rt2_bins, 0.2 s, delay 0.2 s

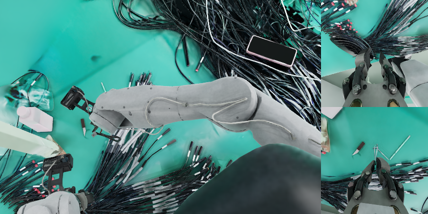R 535 67 51, 36 17 -92, 42 -91 0, 4. L 319 221 178, 14 -6 -99, -35 -94 0, 22. Camera 208 35 1018, 23 -15 -96, -56 -83 0

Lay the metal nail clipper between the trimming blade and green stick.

0 129 128 124 128 128 128 255 128 128 128 128 128 128 209
